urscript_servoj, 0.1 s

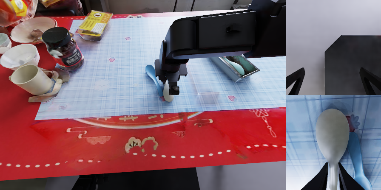R joints -78 19 99 -101 47 79 -30, 516 -66 17, 6 -1 -100, 0 100 -1, 18. L joints -25 -8 1 63 7 -5 -18, 219 274 -383, 35 0 -94, 0 -100 0, 99. Torso joints 120. Base. Camera 221 27 422, 50 0 -86, -1 -100 -1
servoj([-1.3680, 0.3335, 1.7208, -1.7681, 0.8236, 1.3797, -0.5188]) # right
rq_move(210) # right
servoj([-0.4357, -0.1423, 0.0254, 1.1058, 0.1167, -0.0856, -0.3151]) # left
rq_move(2) # left
set_torso([0.120])
set_base([0.000, 0.000, 0.0000])

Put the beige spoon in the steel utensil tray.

servoj([-1.4487, 0.3485, 1.7148, -1.8028, 0.8072, 1.3823, -0.5776]) # right
rq_move(223) # right
set_base([0.000, 0.000, 0.0001])
